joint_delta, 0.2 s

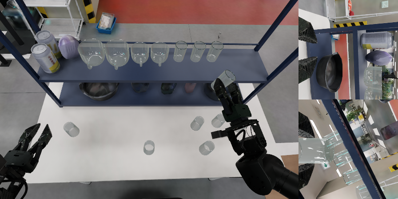R joints -9 -70 45 -115 104 42 18, 540 -299 310, 98 16 10, -18 89 43, 48. L joints 37 16 34 -133 28 22 -21, 401 390 205, 96 -13 -26, -14 -99 0, 28. Camera 148 16 849, 49 -5 -87, -3 -100 3

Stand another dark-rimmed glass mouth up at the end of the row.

R470468488552597449594485 L500500500500500500500501
